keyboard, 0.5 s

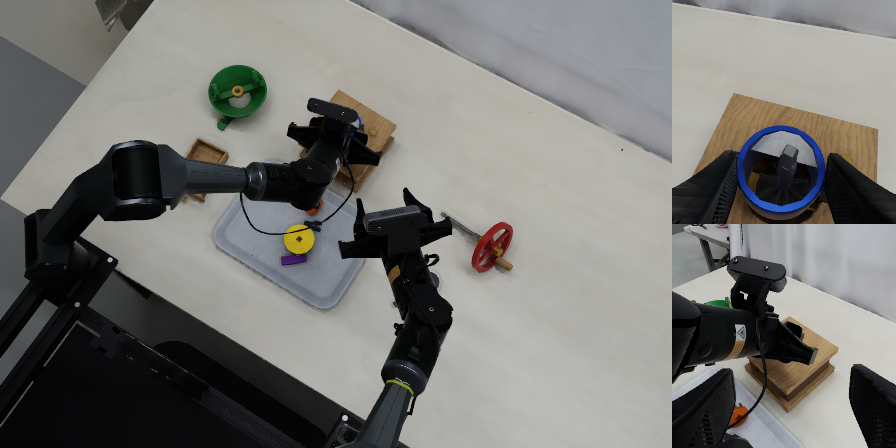R 73 1043 372, -20 41 89, 98 0 22, 65. L 16 1190 568, 26 63 73, 94 1 -34, 51. Camera 1307, 0 95 31, 100 0 0

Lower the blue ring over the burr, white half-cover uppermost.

L> f1 x10
